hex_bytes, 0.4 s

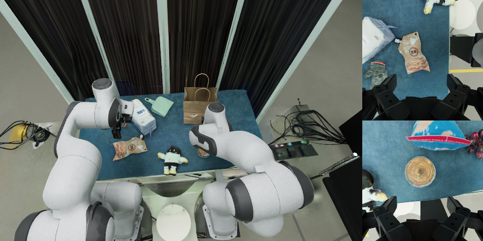R 170 1062 499, 2 100 -7, 100 -2 -2, 85. L -276 912 507, -2 100 -2, 2 -1 -100, 85. Camera 1220, 2 85 52, 100 -2 0

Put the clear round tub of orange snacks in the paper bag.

8027FE91A800800800003800800800800800800002
